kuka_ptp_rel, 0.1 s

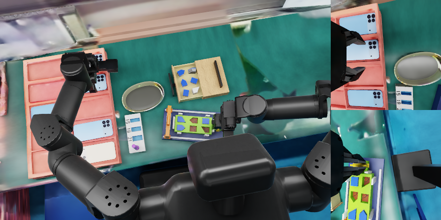R joints -64 -52 107 -121 40 -1 66, 252 -144 57, 0 0 -100, 15 99 0, 12. L joints -59 44 -70 -62 -18 14 -77, 515 376 94, -6 4 -100, -100 3 6, 72. Camera 65 122 1175, 25 -4 -97, -14 -99 0

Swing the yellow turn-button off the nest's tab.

R: PTP_REL {A1 -2.04, A2 0.60, A3 1.04, A4 1.68, A5 1.51, A6 -7.22, A7 -1.76}
R: GRIP(9.6)
L: PTP_REL {A1 1.22, A2 2.43, A3 0.69, A4 -3.11, A5 3.39, A6 -3.56, A7 -2.24}
L: GRIP(54.7)
